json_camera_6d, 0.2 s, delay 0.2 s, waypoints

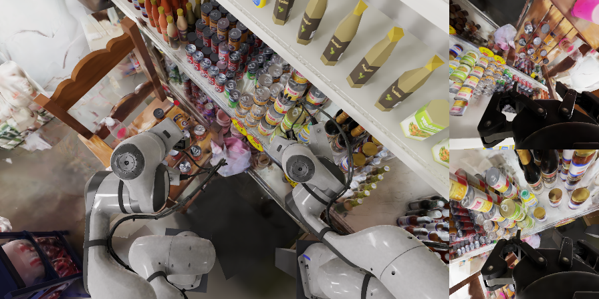R 257 -13 988, 21 -18 96, 31 94 10, 79. L -179 -40 861, 3 -20 98, -99 -12 1, 89. Camera 1335, 0 -30 -95
{"right": {"position": [0.257, -0.013, 0.988], "rotation": [0.927, -0.277, -0.251, 0.311, 0.945, 0.105], "gripper": 0.079}, "left": {"position": [-0.179, -0.040, 0.861], "rotation": [-0.112, 0.974, 0.198, -0.993, -0.116, 0.011], "gripper": 0.089}}

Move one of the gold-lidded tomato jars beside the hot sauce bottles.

{"right": {"position": [0.267, -0.007, 1.039], "rotation": [0.727, -0.616, -0.304, 0.653, 0.757, 0.028], "gripper": 0.079}, "left": {"position": [-0.179, -0.041, 0.861], "rotation": [-0.112, 0.974, 0.198, -0.993, -0.116, 0.011], "gripper": 0.089}}
